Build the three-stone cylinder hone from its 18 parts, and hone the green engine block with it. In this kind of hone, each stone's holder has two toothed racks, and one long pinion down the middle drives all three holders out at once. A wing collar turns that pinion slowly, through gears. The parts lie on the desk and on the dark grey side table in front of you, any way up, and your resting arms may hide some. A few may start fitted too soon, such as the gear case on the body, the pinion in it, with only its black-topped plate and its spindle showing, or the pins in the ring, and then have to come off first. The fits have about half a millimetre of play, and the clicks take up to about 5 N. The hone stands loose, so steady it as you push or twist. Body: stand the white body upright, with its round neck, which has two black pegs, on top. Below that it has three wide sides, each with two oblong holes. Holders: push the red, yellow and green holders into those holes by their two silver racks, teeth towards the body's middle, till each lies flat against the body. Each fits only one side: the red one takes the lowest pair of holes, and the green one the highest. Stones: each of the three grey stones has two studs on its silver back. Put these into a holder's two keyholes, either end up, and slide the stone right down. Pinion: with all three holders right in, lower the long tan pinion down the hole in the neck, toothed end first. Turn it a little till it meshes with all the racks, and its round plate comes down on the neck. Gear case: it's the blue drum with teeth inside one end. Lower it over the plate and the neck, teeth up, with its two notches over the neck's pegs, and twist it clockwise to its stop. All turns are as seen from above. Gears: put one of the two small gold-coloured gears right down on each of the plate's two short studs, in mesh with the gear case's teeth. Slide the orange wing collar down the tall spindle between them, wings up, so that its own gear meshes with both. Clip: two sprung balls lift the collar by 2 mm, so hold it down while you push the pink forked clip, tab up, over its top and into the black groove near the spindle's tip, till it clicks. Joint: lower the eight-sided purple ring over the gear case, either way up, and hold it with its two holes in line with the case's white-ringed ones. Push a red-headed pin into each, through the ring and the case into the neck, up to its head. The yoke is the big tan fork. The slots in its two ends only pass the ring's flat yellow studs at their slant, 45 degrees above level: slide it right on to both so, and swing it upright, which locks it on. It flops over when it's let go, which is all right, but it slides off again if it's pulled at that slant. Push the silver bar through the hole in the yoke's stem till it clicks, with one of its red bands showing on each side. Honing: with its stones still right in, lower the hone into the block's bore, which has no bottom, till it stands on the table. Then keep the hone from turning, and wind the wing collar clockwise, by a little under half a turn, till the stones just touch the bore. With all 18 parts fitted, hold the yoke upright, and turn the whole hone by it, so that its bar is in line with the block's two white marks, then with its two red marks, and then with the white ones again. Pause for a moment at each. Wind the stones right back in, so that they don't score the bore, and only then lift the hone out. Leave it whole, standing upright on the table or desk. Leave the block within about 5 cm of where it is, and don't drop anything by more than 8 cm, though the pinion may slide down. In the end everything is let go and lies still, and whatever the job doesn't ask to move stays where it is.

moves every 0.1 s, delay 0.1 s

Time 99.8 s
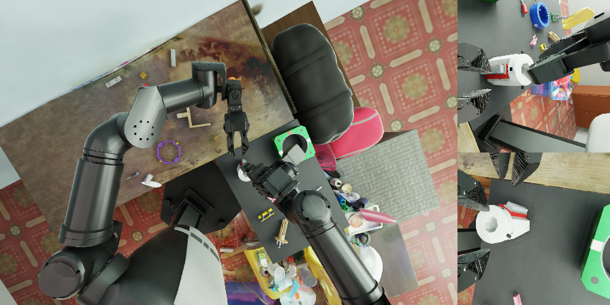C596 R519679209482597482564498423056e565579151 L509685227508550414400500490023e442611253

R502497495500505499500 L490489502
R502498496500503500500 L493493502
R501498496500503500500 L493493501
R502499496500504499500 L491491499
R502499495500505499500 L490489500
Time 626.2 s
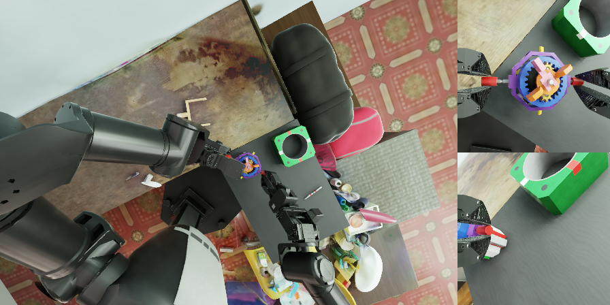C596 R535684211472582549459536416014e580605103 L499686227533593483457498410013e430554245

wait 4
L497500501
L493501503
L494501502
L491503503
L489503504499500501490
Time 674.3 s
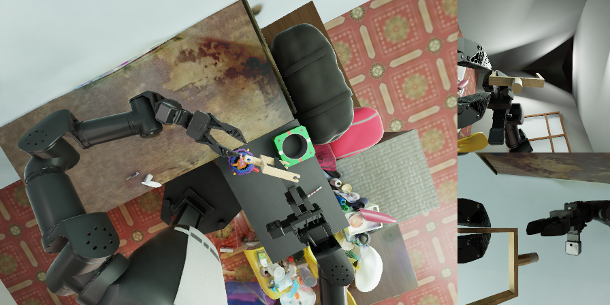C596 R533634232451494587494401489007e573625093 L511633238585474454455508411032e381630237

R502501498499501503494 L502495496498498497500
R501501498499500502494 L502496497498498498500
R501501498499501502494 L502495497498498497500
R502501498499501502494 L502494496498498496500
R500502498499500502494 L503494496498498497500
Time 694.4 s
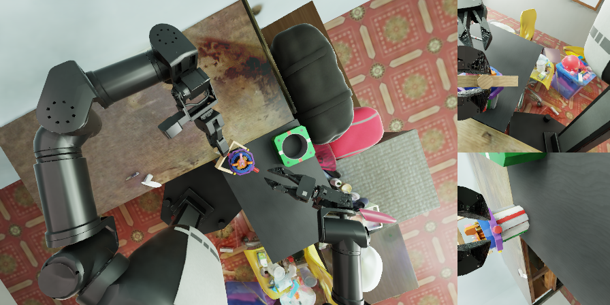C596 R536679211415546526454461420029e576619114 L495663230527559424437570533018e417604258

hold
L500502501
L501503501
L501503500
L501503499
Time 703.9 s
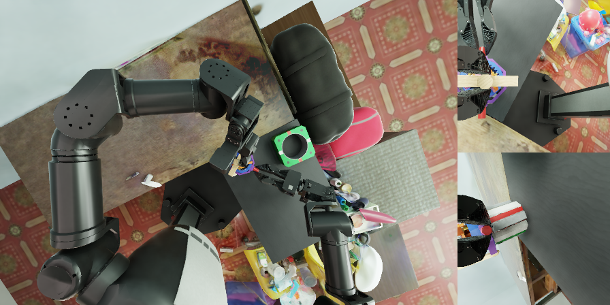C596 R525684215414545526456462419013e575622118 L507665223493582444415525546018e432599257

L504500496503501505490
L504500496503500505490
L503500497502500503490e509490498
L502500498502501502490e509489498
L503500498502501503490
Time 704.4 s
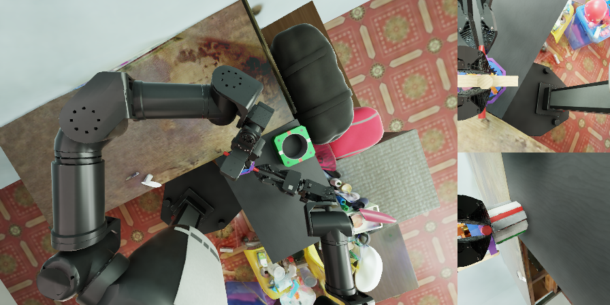C596 R525684215414545526456462419013e575622118 L509665222487584448414516548018e437596256

L503500498502500504490
L503500498502500503490
L503501498502500503490
L503500498502500503490
L502500498
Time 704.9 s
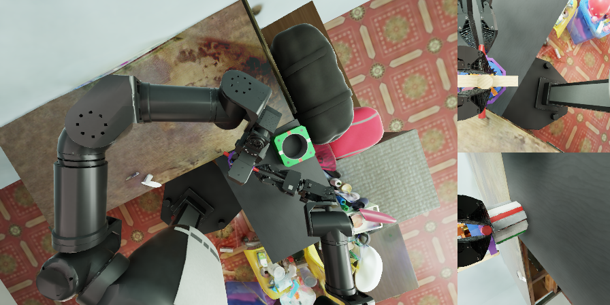C596 R525684215414545526456462419013e575622118 L510665221482585451413509548018e441593255

L502501498502501502490e509490497
L503501498502501503490e511488496
L503501498502500503490
L502500498502500503490
L503500498502500503490
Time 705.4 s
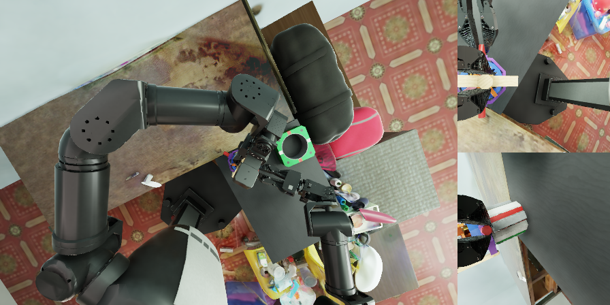C596 R525684215414545526456462419013e575622118 L511665221478586453413504548018e444590254

L503501498502501503490
L502501498
Le505492497
Le503492498
hold
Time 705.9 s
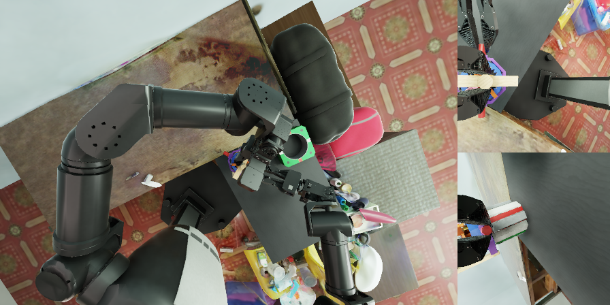C596 R525684215414545526456462419013e575622118 L511665220475586455413500549018e447589253

hold
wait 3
R500500500500500500514
R500500500500500500511
R500500500500500500508
hold
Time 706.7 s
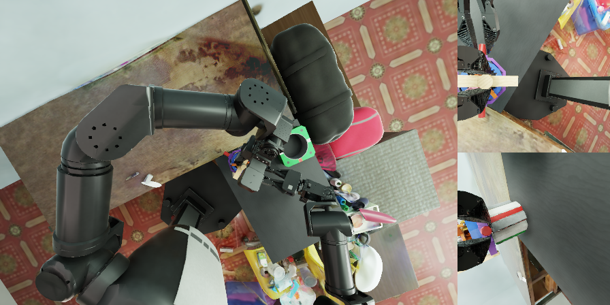C596 R525684215414545526456462419022e575622118 L511665220475586455413500549018e448588253

hold
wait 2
R504498499
R508496498
R514493497
R517490497
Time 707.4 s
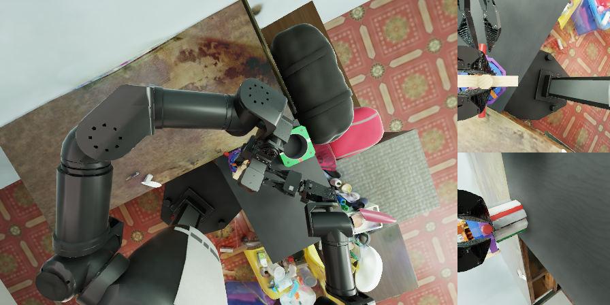C596 R526683213414544525457462418022e575622117 L511665220475586455413500549018e448588253

R519481497501502502500
R518474497502504505500
R518464497503506508500
R516455495505506510500
R517449495506508512500
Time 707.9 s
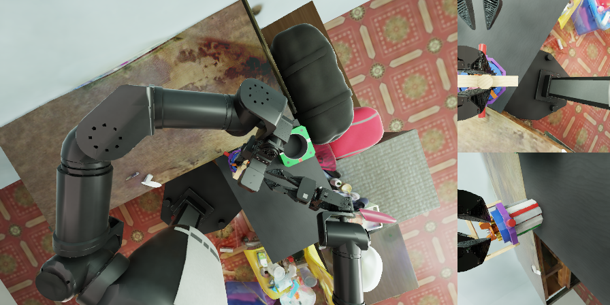C596 R534670211412535531455460420022e577618110 L511665220475586455413500549018e448588253

R518446495506510513500
R520446495506511513500
R522447496506511513500
R524450496506511513500
R525451496507512513500
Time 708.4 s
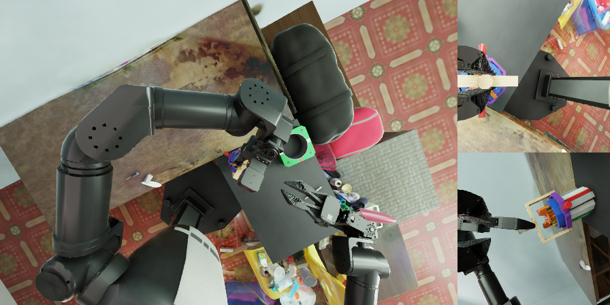C596 R544643209414509550452457424022e578614096 L511665220475586455413500549018e448588253

R528453495507512513500
R529455493507512513500
R532457493507513512500
R533459492507513512500
R534460490507513512500
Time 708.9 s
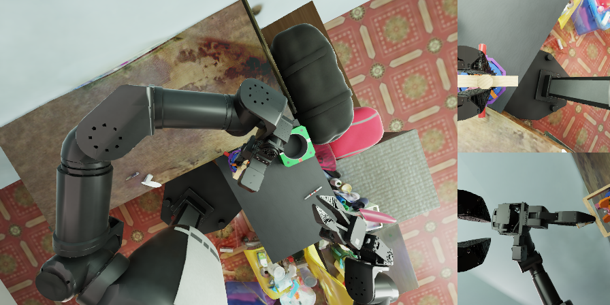C596 R559618206428482567446454429022e576609084 L511665220475586455413500549018e448588253

R534463488507513512500
R536465487507513512500
R536468485507512512500
R538471483507512512500
R538473481507513512500
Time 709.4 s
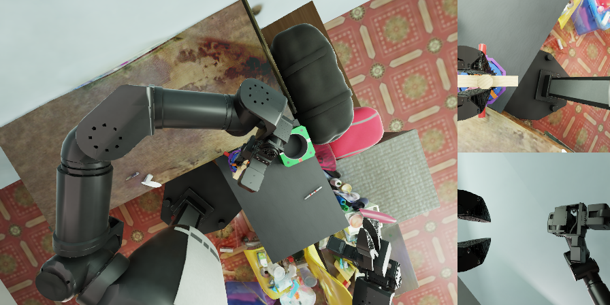C596 R578599199452457577441451436022e573605073 L511665220475586455413500549018e448588253

R533478482506511511500
R528483484505509509500
R525485485505508508500
R525487484505508508500
R526489482505508509500
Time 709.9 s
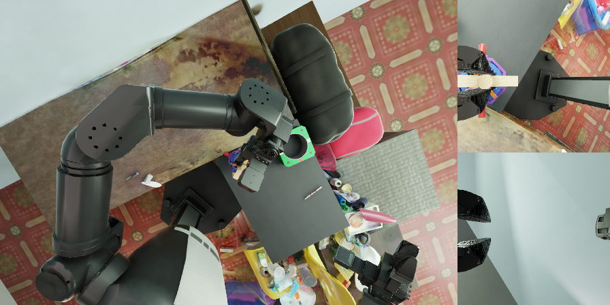C596 R594587190476442578439447441022e569600067 L511665220475586455413500549018e448588253

R525491483504508508500
R525493482504508508500
R526493480505508509500
R524495481504508509500
R524497480504508509500
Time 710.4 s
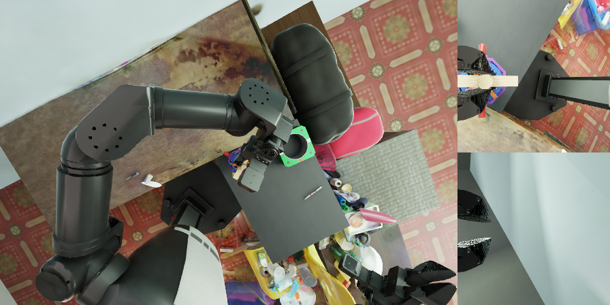C596 R608582180498432574439443445022e567597063 L511665220475586455413500549018e448588253

R525497478505508509500
R523498480505507508500
R523500479505507509500
R525502476505508510500
R521503479504507508500
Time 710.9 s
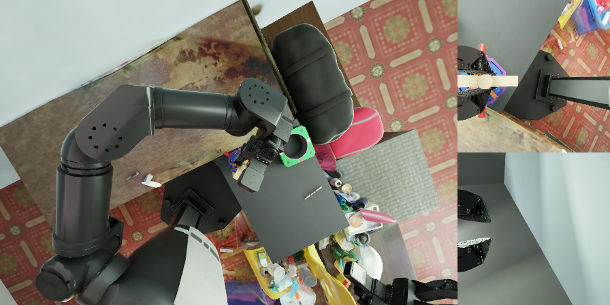C596 R621580169519427565441438448022e565594060 L511665220475586455413500549018e448588253

R520505478504507509500
R522507475505508510500
R519507478505507509500
R519508478505506509500
R521509475506507510500
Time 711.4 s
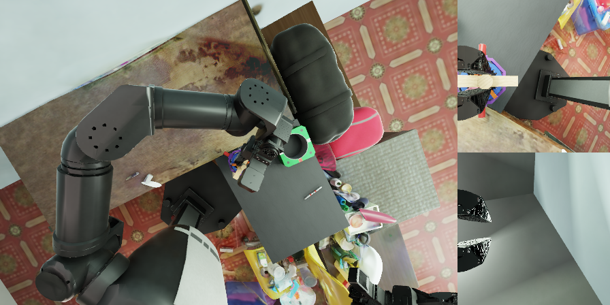C596 R632584157540427555446433450022e563591058 L511665220475586455413500549018e448588253

R518508478505506509500
R516511479505506509500
R517515475506507511500
R514514480504506509500
R512516481504505509500
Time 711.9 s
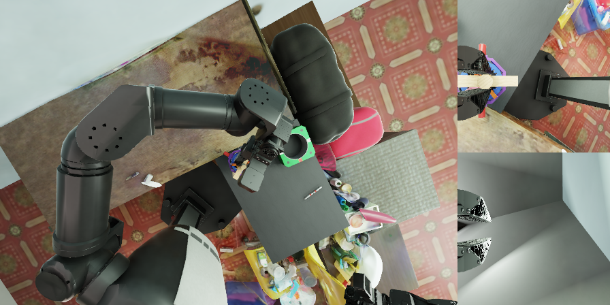C596 R642590145559431542452428449022e562590056 L511665220475586455413500549018e448588253

R514520477506506511500
R512518480505505510500
R510519482505505510500
R511523479506506511500
R509520483505505509500
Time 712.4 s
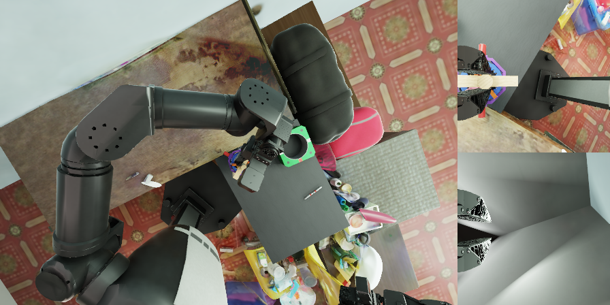C596 R648601134575440528461425446022e561590055 L511665220475586455413500549018e448588253

R507522485505504510500
R506528484506504512500
R504525487504504510500
R502526489504504510500
R501530489506504512500
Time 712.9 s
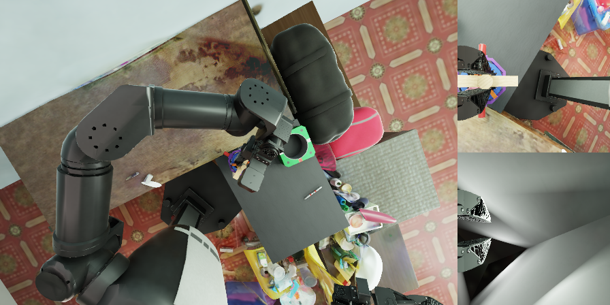C596 R652614126587454517471424442022e561591055 L511665220475586455413500549018e448588253

R501528492505503511500
R499528493505503510500
R498533492506503512500
R498530494505502511500
R496530497505502511500
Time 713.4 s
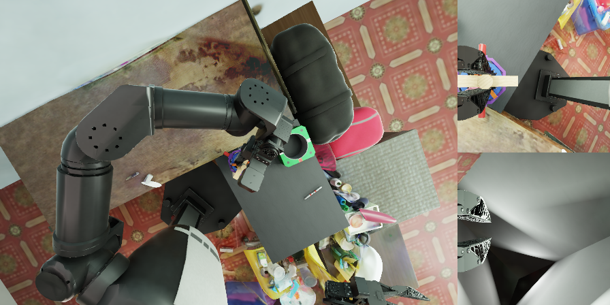C596 R652629121596472507483425436022e561592056 L511665220475586455413500549018e448588253

R493535500506502513500
R492532501505501511500
R490531503504500511500
R488534504505501512500
R487533506505501512500
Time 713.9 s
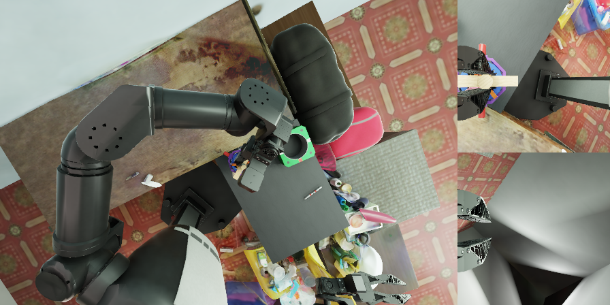C596 R648645120600492503496429429022e562594056 L511665220475586455413500549018e448588253

R487532507505500512500
R486533509506499512500
R485532508505500512500
R483531510505500512500
R481529514506499511500
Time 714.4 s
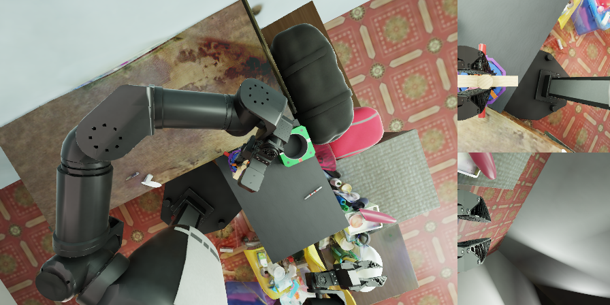C596 R641661124599513502510438423022e564597058 L511665220475586455413500549018e448588253

R480528515505498511500
R479526516505498511500
R478524518505498511500
R477524520505497511500
R485514513503498507500
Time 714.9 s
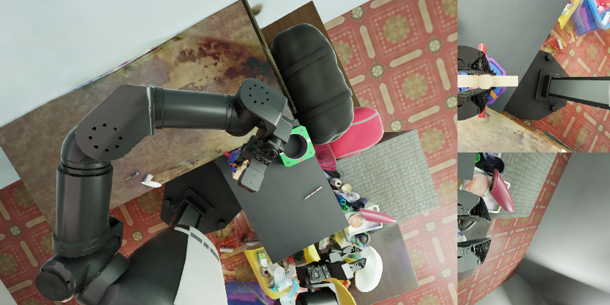C596 R631675132595531507523449417022e565600060 L511665220475586455413500549018e448588253

R485514512503498507500
R480519517505498509500
R475522521506497511500
R484515513503498507500
R484511513503498506500
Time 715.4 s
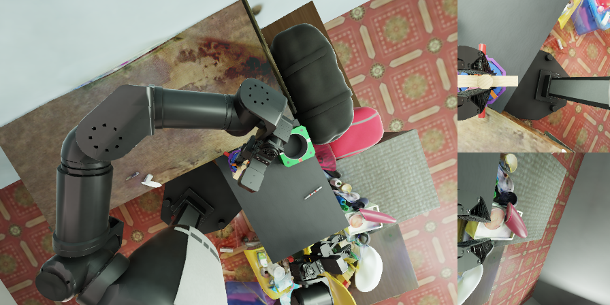C596 R621683140589544513533459415022e566602062 L511665220475586455413500549018e448588253

R478514518504497509500
R473516523505496511500
R484509514503498506500
R483506515503498505500
R477507520505497507500
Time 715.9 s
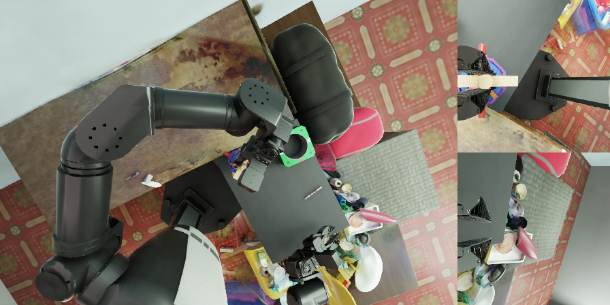C596 R612689148582554520541470414022e567604064 L511665220475586455413500549018e448588253

R471508525506495509500
R481506514503497506500
R482504514503497506500
R476505520504496507500
R471504526505495508500
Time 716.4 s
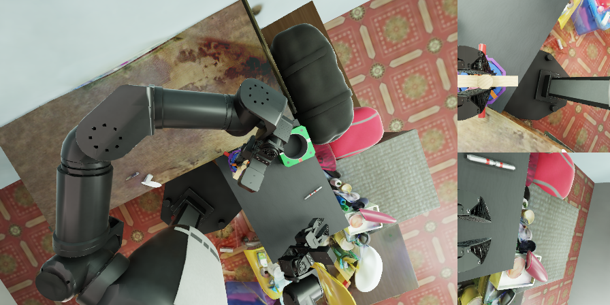C596 R601692158573562529550481415022e568606066 L511665220475586455413500549018e448588253

R481502517504497506500
R484501516504497505500
R482502519504497506500
R480502519504497506500
R485500516504497504500
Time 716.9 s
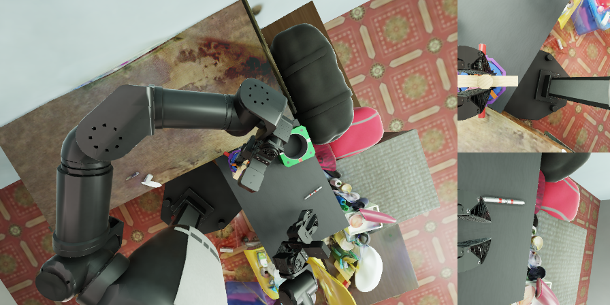C596 R590694167563568537556493418022e569609069 L511665220475586455413500549018e448588253

R488500513503497503500
R489501510502498503500
R491501508501499503500
R493501507501499502500
R495499507502499501500
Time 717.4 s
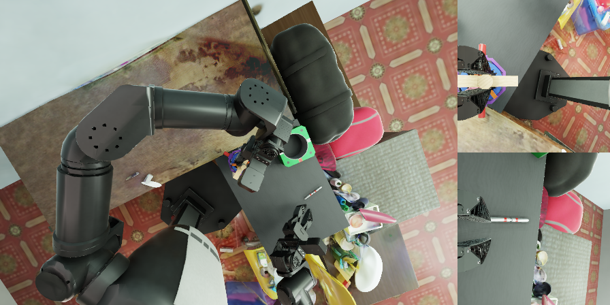C596 R584695172558570542559499419022e570611070 L511665220475586455413500549018e448588253

R496499506
R495501505501499502500
R495501504
R496500505501499501500
R498499504
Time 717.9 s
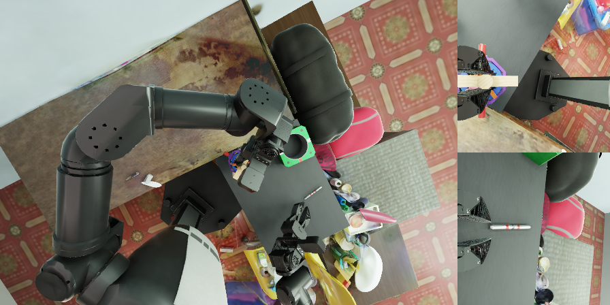C596 R582696174556571544560502420022e570612071 L511665220475586455413500549018e448588253

R500499502
hold
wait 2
R505505505
R510511509
R513515510
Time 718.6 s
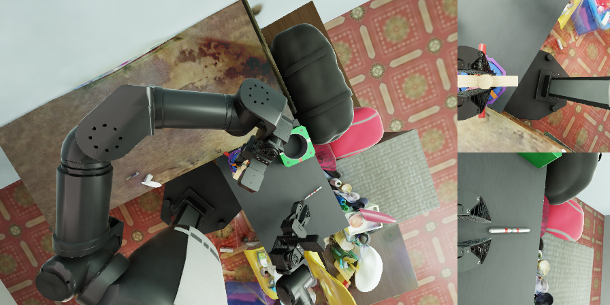C596 R582697176555571545561503421022e570613072 L511665220475586455413500549018e448588253

R514515510
R512513508
R510511507
R506506504500501499478
R503502501500501499478
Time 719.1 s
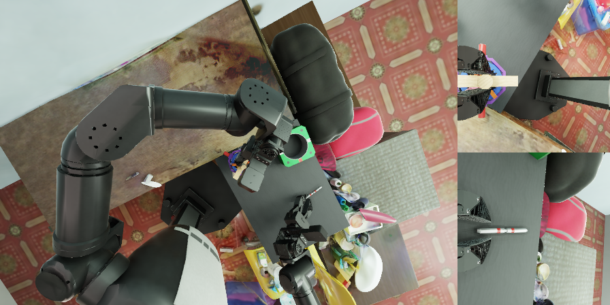C596 R587703180555570545561503421019e571616077 L511665220475586455413500549018e448588253

R500502499499500500486
R500502499499500500494
R500502499499500500494
R500502499500500500494
R500495499
R500489499
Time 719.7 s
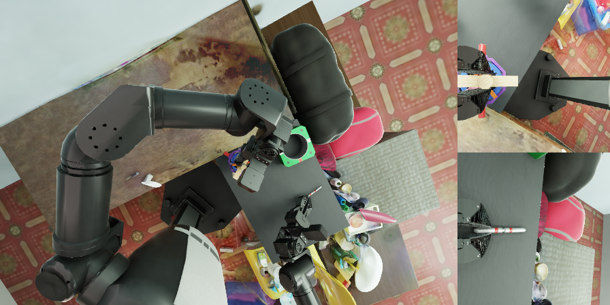C596 R587703180556570545561503420007e571617077 L511665220475586455413500549018e448588253

R500481500
R501475503
R502483503
R502491503
R500497501
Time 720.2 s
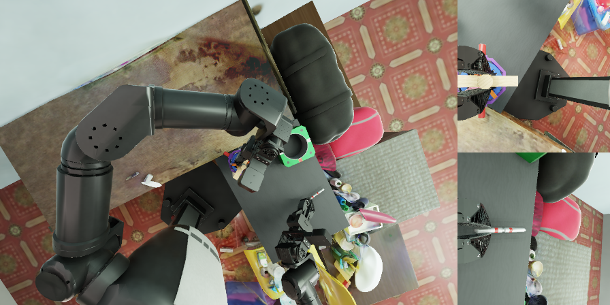C596 R588697180556570544560502420007e571613075 L511665220475586455413500549018e448588253

R500497502
R500497502
R500497502
R500497502
R501498501
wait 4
R490496502503499504494
R481492505506498508494
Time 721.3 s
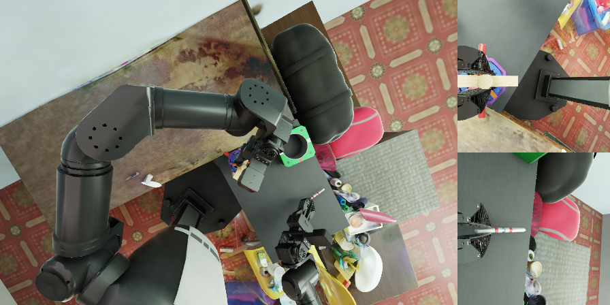C596 R587696180555570545561504421007e571613074 L511665220475586455413500549018e448588253

R472489505508497511494
R468488505509497512494
R478493502506498507494
R478493502506498508494
R470491504508497512494
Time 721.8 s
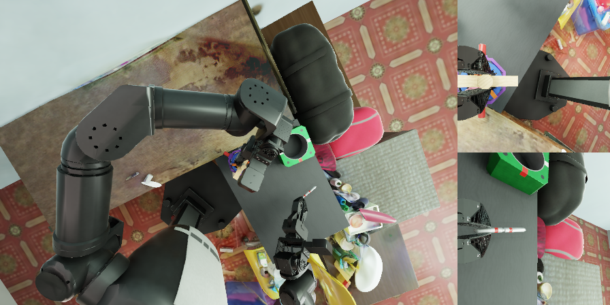C596 R575689184542570558562525425007e570609070 L511665220475586455413500549018e448588253

R474493502506498509494
R474493502507498509494
R468491504509497512494
R475494501506498510494
R474494502506497510494
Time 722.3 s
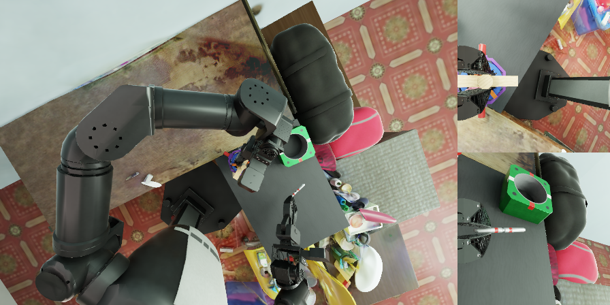C596 R562683187526566570559547434007e568606065 L511665220475586455413500549018e448588253

R469490504509497512494
R474493502507498509494
R474495502506498509494
R468491504508497512494
R473493502506497510494
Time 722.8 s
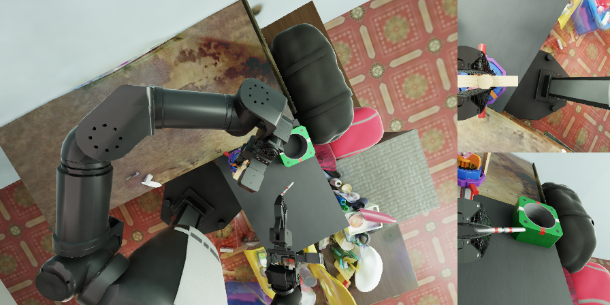C596 R548677190512558581552566446007e567605063 L511665220475586455413500549018e448588253

R474493502507498510494
R470490504509497512494
R473495502506497510494
R474494503506498510494
R468490504509497512494
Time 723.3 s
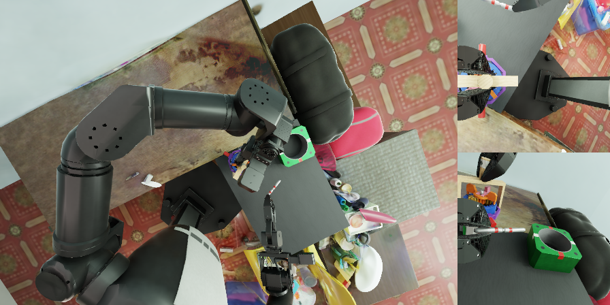C596 R536671193499546589541581459007e566606063 L511665220475586455413500549018e448588253

R473493502506497510494
R474494502506498510494
R468489505509497512494
R472493503506497510494
R474493503506497510494
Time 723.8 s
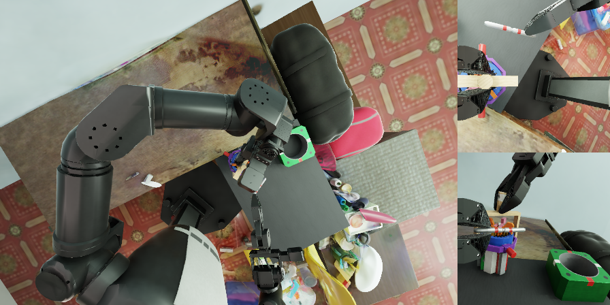C596 R522665196487530595527593474007e566612065 L511665220475586455413500549018e448588253

R469489505509497512494
R475495503506498510494
R478497502505498509494
R478495503506498509494
R478496503505498508494
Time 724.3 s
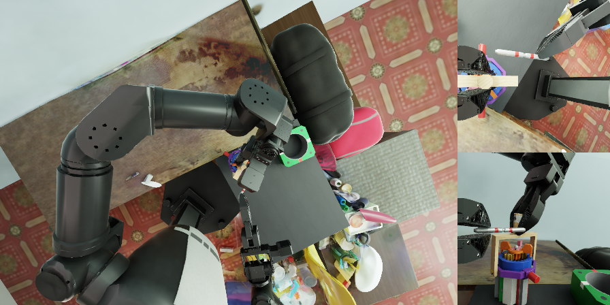C596 R510659198479513597512599489007e566619069 L511665220475586455413500549018e448588253

R486499502503498505494
R489500502503499505494
R490499503503499505494
R490500503502499504494
R492501502501499503494
